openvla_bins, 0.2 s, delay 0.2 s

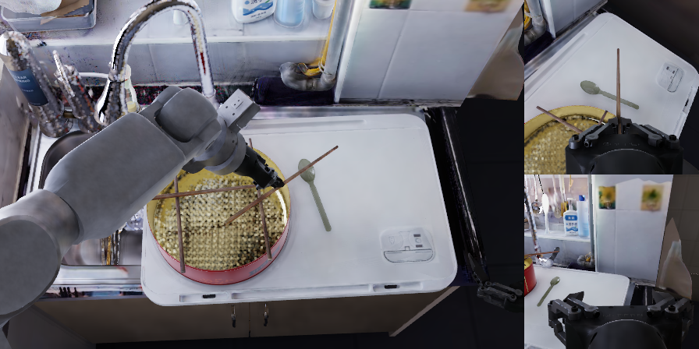R 395 118 991, -28 -70 66, 95 -28 12, 102. L 33 15 1065, 49 28 83, 58 61 -55, 6. Camera 1095, 0 -46 -89

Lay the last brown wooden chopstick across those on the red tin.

128 128 128 128 128 128 255 109 136 132 128 138 150 0
